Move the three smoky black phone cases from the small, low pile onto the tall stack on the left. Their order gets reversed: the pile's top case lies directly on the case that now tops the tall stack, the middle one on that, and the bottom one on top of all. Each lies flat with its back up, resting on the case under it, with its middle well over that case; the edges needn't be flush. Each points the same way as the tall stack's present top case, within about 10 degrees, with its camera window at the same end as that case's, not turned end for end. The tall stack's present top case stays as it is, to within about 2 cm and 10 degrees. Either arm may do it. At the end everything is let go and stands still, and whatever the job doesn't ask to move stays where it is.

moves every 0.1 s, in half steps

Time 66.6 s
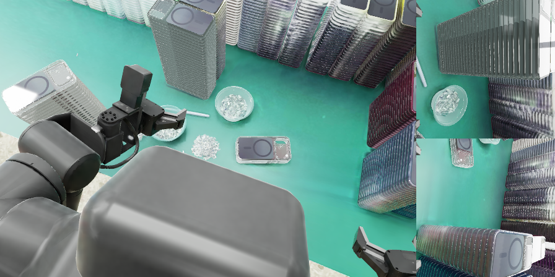C567 R589664275508558581599501490107e538633162 L476665348544556570585498448107e416660249

L508502499504506501500
L516504497509512503500
L525512492511520504500
L533514488513524504500
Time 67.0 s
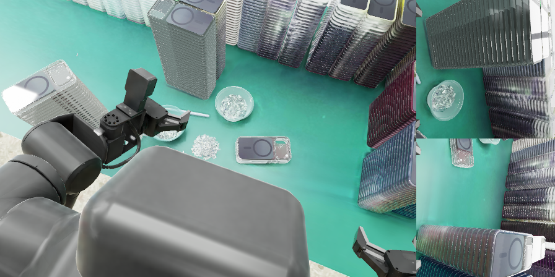C567 R589664275508558581599501490107e538633162 L480664348551551569580503440107e407657249

L536518486515528506500e412458521
L540520483517530505500e416454528
L536522484519532507500
L537524482519532507500
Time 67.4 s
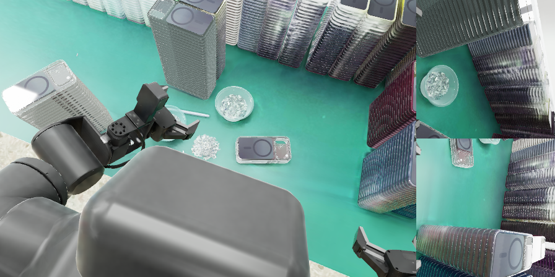C567 R589664275508558581599501490107e538633162 L488666347562544565567513427107e394649254

L535524482521530507500
L535522482521530505500
L534522482519530505500
L532518484521528505500
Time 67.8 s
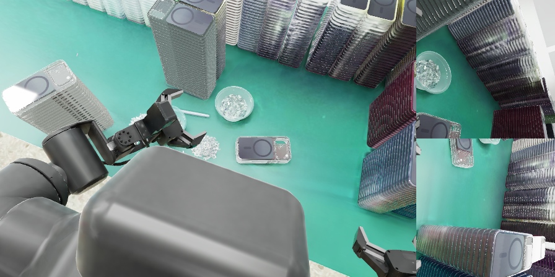C567 R589664275508558581599501490107e538633162 L496669343575535556548529417107e386644261

L532516484523528506500
L532518483523528506500
L532516484523528504500
L530516485523528504500
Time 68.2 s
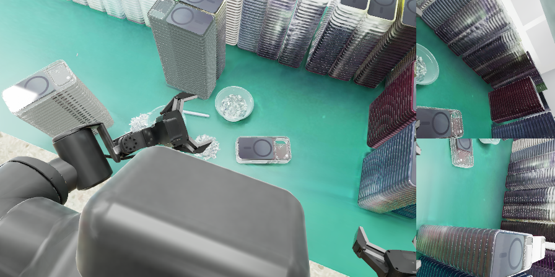C567 R589664275508558581599501490107e538633162 L502672340585528545530545416107e385643268

L530516485525526506500
L530516485525526506500
L530514485523526506500
L528514487526526508500
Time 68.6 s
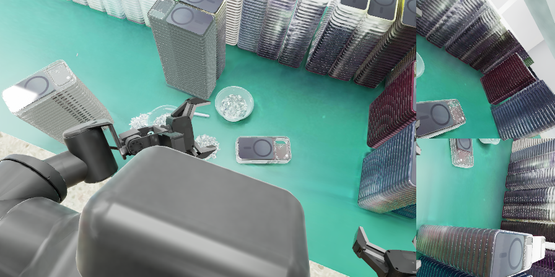C567 R589664275508558581599501490107e538633162 L508674336591525533512561422107e386643275

L530514487526526508500
L530514487525526506500
L532512486525526506500
L532514486526526508500
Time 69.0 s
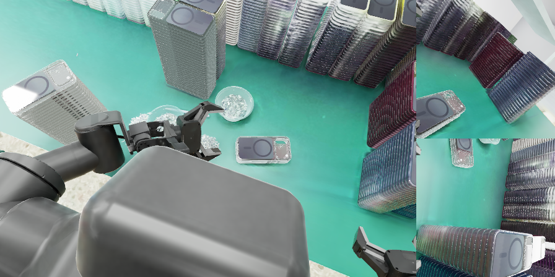C567 R589664275508558581599501490107e538633162 L514677333595524520495575434107e390645281

L533510488525524506500
L527510491523520504500
L521508492517514503500
L517506495513512504500
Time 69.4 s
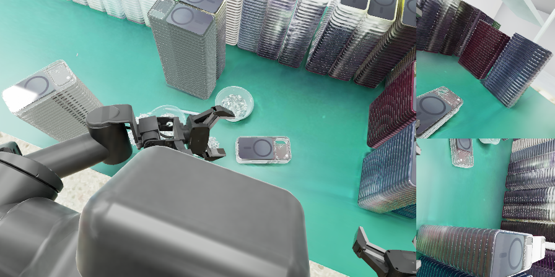C567 R589664275508558581599501490107e538633162 L519679331596525512485583446107e394646286

L515504493511512504500
L513504496511510502500
L513504496511508502500
L508504499504504501500
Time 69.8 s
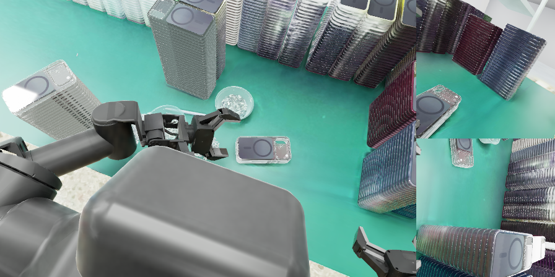C567 R589664275508558581599501490107e538633162 L522679330596527507479587454107e396647289

L508502497504506501500
L509504494509508503500
L512504496509508503500
L506502499
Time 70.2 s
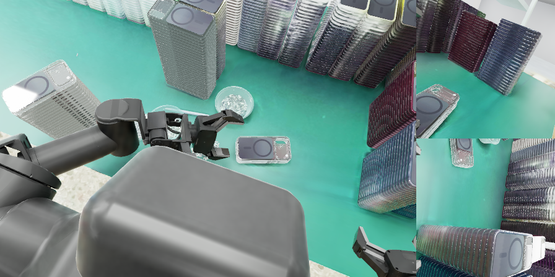C567 R589664275508558581599501490107e538633162 L523680329596528504476588459107e397647291

hold
hold
hold
L508504497504504501500
L513506494511508502500
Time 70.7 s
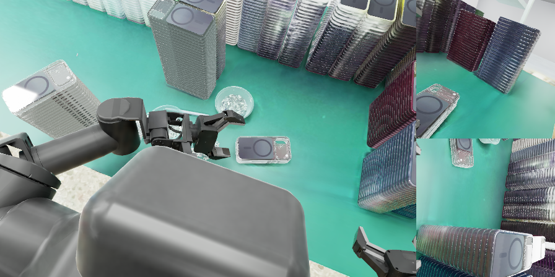C567 R589664275508558581599501490107e538633162 L524681329596529502474589462107e399647292

L521508492517514505500
L527508491521520507500
L531508491525522506500
L533510492528524508500
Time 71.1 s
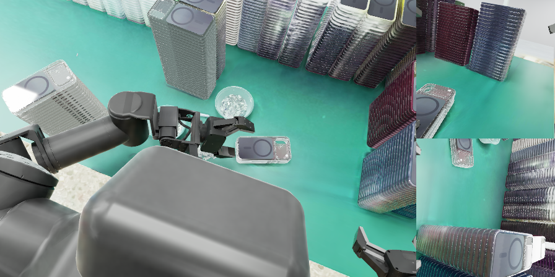C567 R589664275508558581599501490107e538633162 L528683327594533495467592478107e403648296

L533512492528524508500
L534510494528524508500
L533510492528524509500
L532508495528524509500
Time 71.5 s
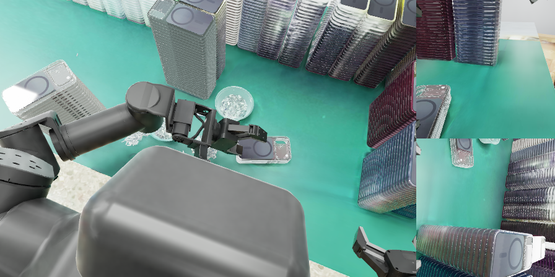C567 R589664275508558581599501490107e538633162 L535686325589542485458591507107e412648304

L530508495528524508500
L528510497528524508500
L528510495528524508500
L526510498530522509500
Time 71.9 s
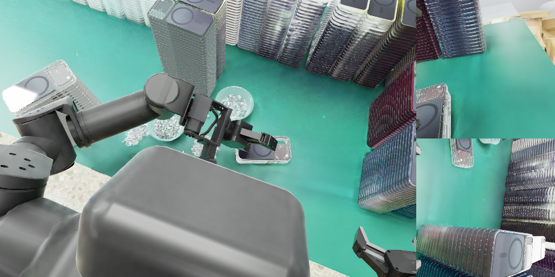C567 R589664275508558581599501490107e538633162 L540688324584550480456585529107e419646310

L522510498528524509500
L520508499528524509500
L517508503528524509500
L514510502528524509500
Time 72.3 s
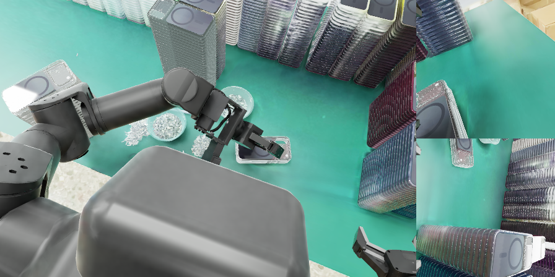C567 R589664275508558581599501490107e538633162 L543691324576561478457573553107e427643316

L513510506528524509500
L511510506526524510500
L510512509526524510500
L508512509528524511500
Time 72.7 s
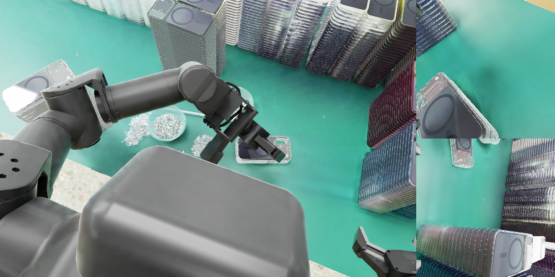C567 R589664275508558581599501490107e538633162 L545694325568570478463558573107e434639321

L505512507528524511500
L505512507526524512500
L504514510526524512500
L504514512526524512500
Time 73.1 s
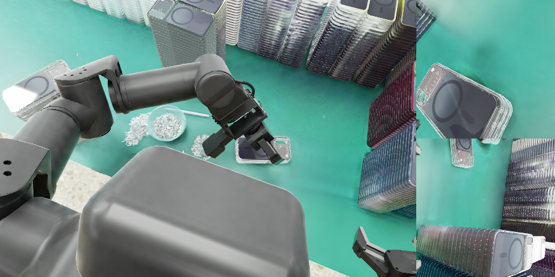C567 R589664275508558581599501490107e538633162 L545698327556581483474537589107e442633326

L502514512527524514500
L502514512527524514500
L502514512526524512500
L500512510522522510500
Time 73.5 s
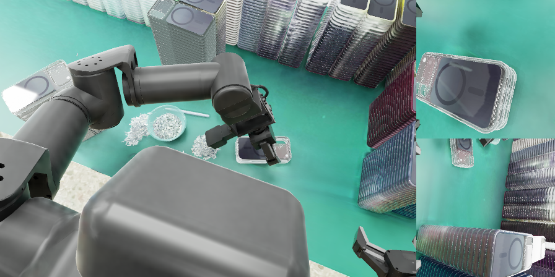C567 R589664275508558581599501490107e538633162 L546700330548587490485519597107e448629328

L499508506516516510500
L499508506513512508500
L499510506515514508500
L499508506513512508500
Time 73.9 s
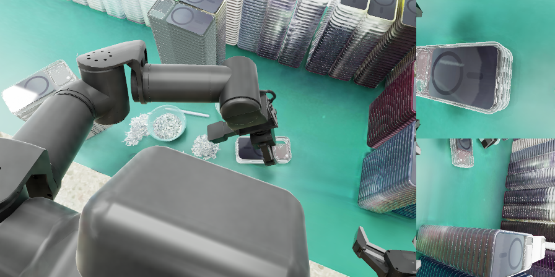C567 R589664275508558581599501490107e538633162 L545703332541591496496506600107e452626329

L501506504511512506500
L501506506511512506500
L500504502507506505500
hold
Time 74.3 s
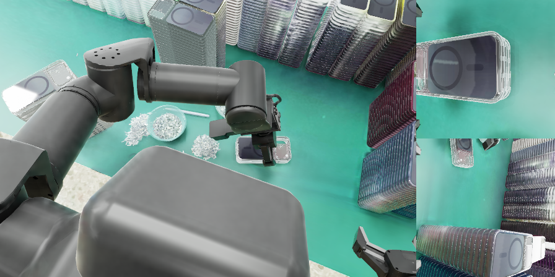C567 R589664275508558581599501490107e538633162 L545704333537593500502500600107e455624329

hold
hold
hold
L502512500
L504524499
